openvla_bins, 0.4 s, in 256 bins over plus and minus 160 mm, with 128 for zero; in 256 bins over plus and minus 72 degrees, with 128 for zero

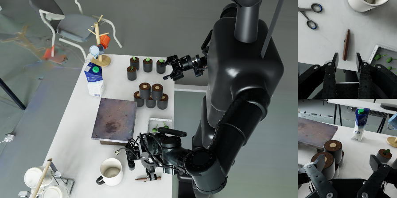R 67 -141 1313, -93 32 19, -15 -79 60, 89. L -6 294 1014, -10 58 80, -20 -81 56, 41. Camera 1057, 0 -68 -73

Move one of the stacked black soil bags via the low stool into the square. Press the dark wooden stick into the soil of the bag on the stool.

146 178 123 122 133 126 255 156 145 157 118 141 129 115
